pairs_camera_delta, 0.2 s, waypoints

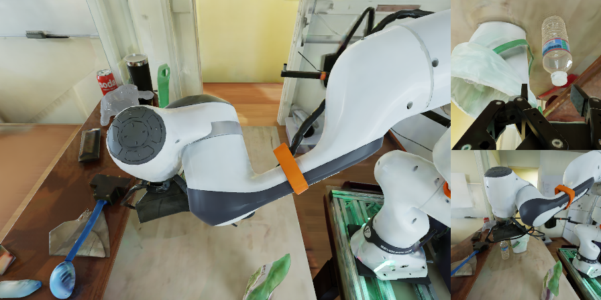R -133 55 606, -9 21 97, -97 21 -14, 57. Camera 726, 0 -72 -69

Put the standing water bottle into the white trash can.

position x=-33 y=+4 z=+20 rotation rx=+7.2 ry=+6.3 rz=+8.2
